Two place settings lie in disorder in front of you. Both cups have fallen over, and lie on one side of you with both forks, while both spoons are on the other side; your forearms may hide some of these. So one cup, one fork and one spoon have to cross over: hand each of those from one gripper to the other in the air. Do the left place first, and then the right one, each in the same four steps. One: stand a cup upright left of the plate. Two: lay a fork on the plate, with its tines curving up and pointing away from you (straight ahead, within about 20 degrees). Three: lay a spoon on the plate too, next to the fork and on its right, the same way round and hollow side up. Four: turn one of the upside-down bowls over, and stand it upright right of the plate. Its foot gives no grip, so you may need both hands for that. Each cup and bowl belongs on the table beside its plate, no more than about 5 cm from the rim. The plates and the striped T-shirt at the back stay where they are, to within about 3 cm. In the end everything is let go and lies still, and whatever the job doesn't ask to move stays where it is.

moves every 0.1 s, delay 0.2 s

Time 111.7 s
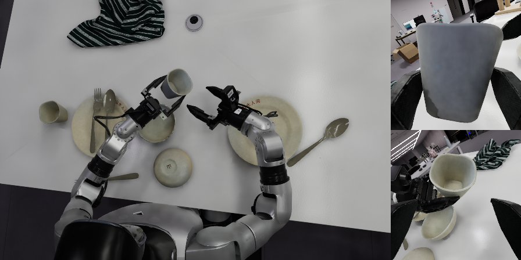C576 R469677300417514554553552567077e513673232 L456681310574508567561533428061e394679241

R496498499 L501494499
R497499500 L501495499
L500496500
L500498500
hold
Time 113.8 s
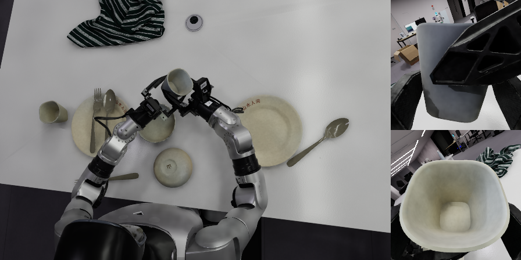C576 R453678310424508565557557559069e501679238 L456679310574506567562534429061e395679241

R497502499
R497502499
R497502498
R498502499
R498502499
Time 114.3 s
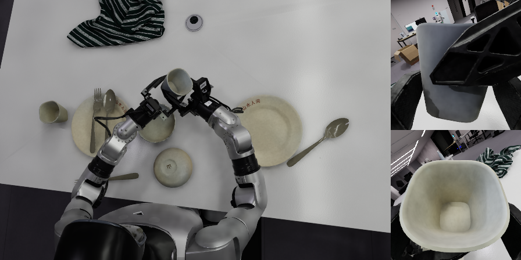C576 R453678310425508565557557559069e501679238 L456679310574506567562534429061e395679241

R498501499
hold
L500500500500500500517
L500500500500500500517
L500499500500500500514
R503493502502501502490 L498504501
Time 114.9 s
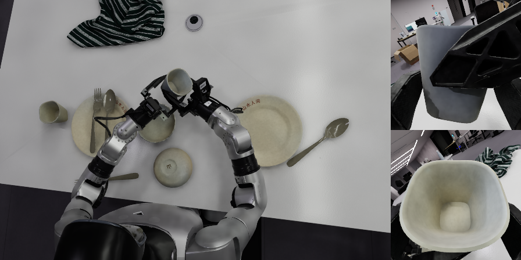C576 R452680310425510565558557558069e501679237 L456679309574505567562534429069e395679241

R503493502 L498504501
R503494502 L498503501
R502496501 L499502501
R501497501 L491501492
L482500484
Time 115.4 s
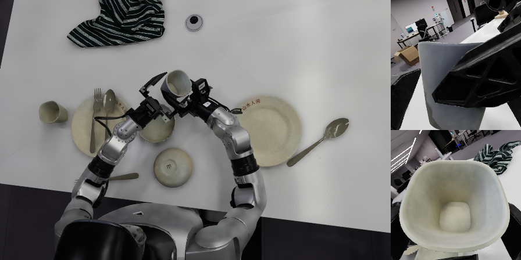C576 R452680310425510565558557558069e501679237 L456679309574505567562534429076e394679240

L471497472499501500460
L465494465499501500460
L459497458495504506466
L456500455491506511485
R506505493501499498490 L454502454488508515495
